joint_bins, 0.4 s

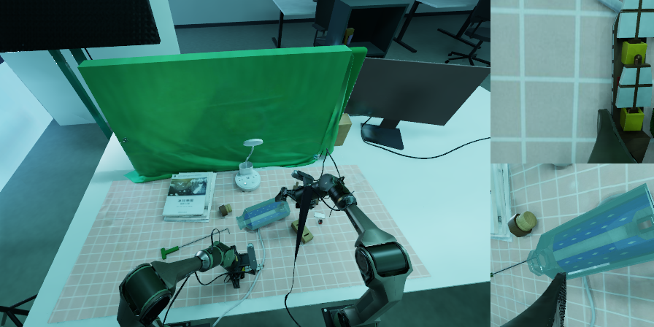R joints 4 100 -79 33 60 -3, 394 -166 165, 25 48 -84, -6 -86 -51, 99. L joints -50 99 -48 -13 33 51, 190 46 17, 0 -25 -97, -100 -5 1, 34. Camera -42 31 916, 66 -4 -75, -8 -100 -2

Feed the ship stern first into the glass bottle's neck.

128 128 128 128 128 128 255 128 128 128 128 127 128 53
